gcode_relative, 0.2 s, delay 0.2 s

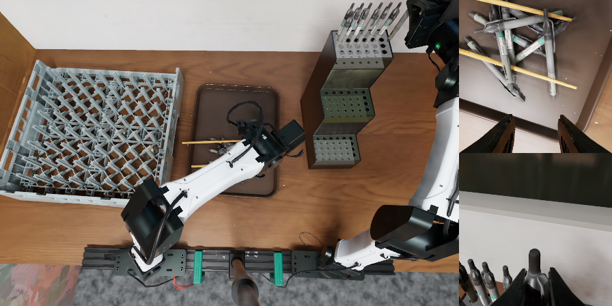R 504 -341 468, 95 24 -19, 25 -97 1, 14. L 273 -31 154, 29 9 -95, 27 -96 -1, 30. Camera 24 19 906, 34 1 -94, 2 -100 -1

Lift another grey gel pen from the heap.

T1 G91 G1 X0.4 Y0.1 Z0.8 A0.0 B0.0 C0.0 S0.0
T2 G91 G1 X0.3 Y-0.6 Z0.9 A-0.1 B-0.1 C-0.1 S30.4
